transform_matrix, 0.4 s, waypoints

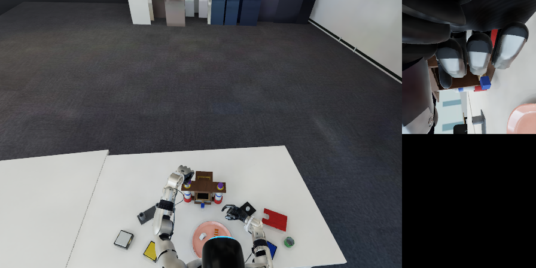R 300 -83 99, -28 95 16, -91 -31 26, 32, tips -13 -75 125, -14 -120 124, -1 -82 78, 13 -84 73, 29 -89 66. L 421 96 198, -11 -30 -95, 93 -36 0, 23, tips 21 73 132, 19 109 132, 20 80 82, 32 83 74, 44 86 63. Camera -127 66 1125, 68 -3 -73, -1 -100 3
right matrix: -0.300 -0.912 -0.280 0.300 0.073 -0.314 0.946 -0.083 -0.951 0.263 0.161 0.099; gripper: 0.032; thumb: -0.013 -0.075 0.125; index: -0.014 -0.120 0.124; middle: -0.001 -0.082 0.078; ring: 0.013 -0.084 0.073; little: 0.029 -0.089 0.066
left matrix: 0.340 0.933 -0.113 0.421 0.882 -0.359 -0.304 0.096 -0.325 0.004 -0.946 0.198; gripper: 0.023; thumb: 0.021 0.073 0.132; index: 0.019 0.109 0.132; middle: 0.020 0.080 0.082; ring: 0.032 0.083 0.074; little: 0.044 0.086 0.063

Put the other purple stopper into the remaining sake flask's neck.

right matrix: -0.301 -0.916 -0.266 0.301 0.070 -0.299 0.952 -0.085 -0.951 0.268 0.154 0.098; gripper: 0.037; index: -0.013 -0.119 0.124
left matrix: 0.308 0.947 -0.095 0.426 0.906 -0.323 -0.275 0.102 -0.291 -0.001 -0.957 0.190; gripper: 0.000
